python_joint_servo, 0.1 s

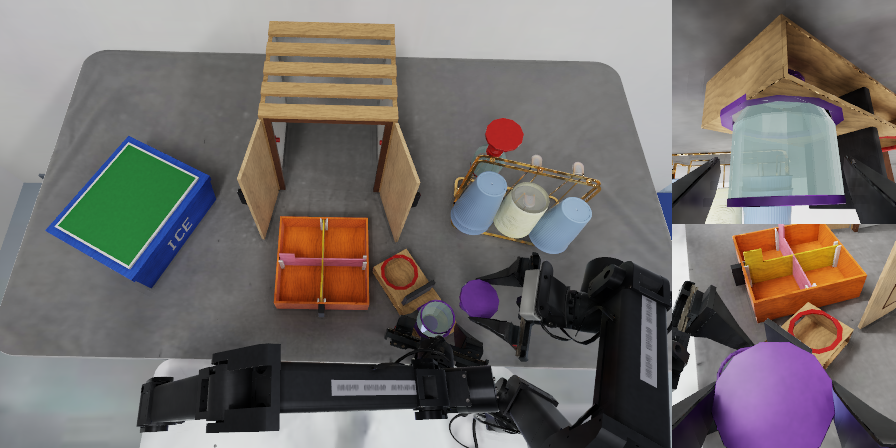R joints -30 67 47 -86 -53 -110, 175 -243 153, 23 78 -59, 95 -30 -2, 66. L joints -86 128 98 -39 -45 121, 154 -186 67, 71 -21 -68, 30 95 2, 74. Camera 1 1 855, 40 0 -92, 2 -100 1
right.servo_j([-0.519, 1.168, 0.826, -1.505, -0.932, -1.925])
right.gripper.move(0.066)
left.servo_j([-1.501, 2.237, 1.719, -0.677, -0.791, 2.103])
left.gripper.move(0.074)

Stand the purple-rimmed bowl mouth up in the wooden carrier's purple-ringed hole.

right.gripper.move(0.040)
left.servo_j([-1.516, 2.166, 1.739, -0.776, -0.798, 2.078])
